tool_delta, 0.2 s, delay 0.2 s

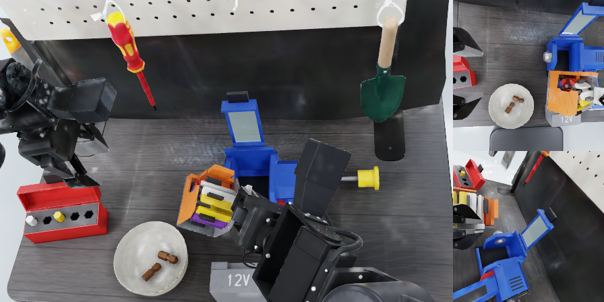R -103 672 330, -38 59 71, 78 62 -9, 7. L -327 649 398, 22 98 0, -8 2 -100, 50. Camera 856, -16 84 52, 98 19 0

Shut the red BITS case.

R518495507489499489493 L451489517501498494501
